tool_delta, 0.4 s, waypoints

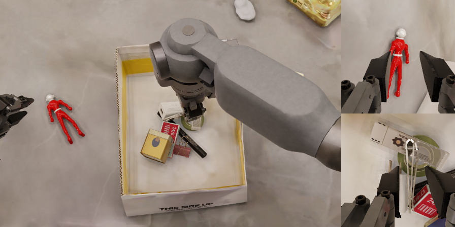R 35 1016 435, 2 100 7, 31 6 -95, 29. L -286 977 429, 33 75 57, 52 -65 55, 33. Camera 1055, 0 92 39, 100 0 0

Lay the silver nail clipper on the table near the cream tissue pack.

R500500500500500500482 L500500499500500500501
